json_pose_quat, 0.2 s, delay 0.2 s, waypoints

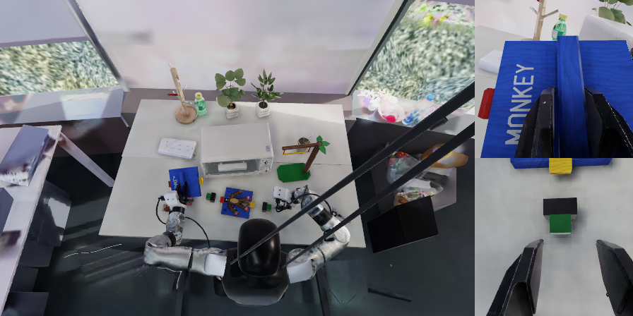R 270 -97 74, 6 57 -82, 99 -14 -3, 40. L 311 302 148, 100 2 -9, 4 -97 25, 18. Camera -84 47 1137, 47 3 -88, 5 -100 -1
{"right": {"position": [0.270, -0.097, 0.074], "rotation": [0.207, -0.724, -0.621, -0.217], "gripper": 0.040}, "left": {"position": [0.311, 0.302, 0.148], "rotation": [0.077, 0.731, 0.099, 0.671], "gripper": 0.018}}

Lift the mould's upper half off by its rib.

{"right": {"rotation": [0.210, -0.726, -0.618, -0.216]}, "left": {"position": [0.348, 0.329, 0.111], "rotation": [0.029, 0.798, 0.086, 0.595], "gripper": 0.000}}
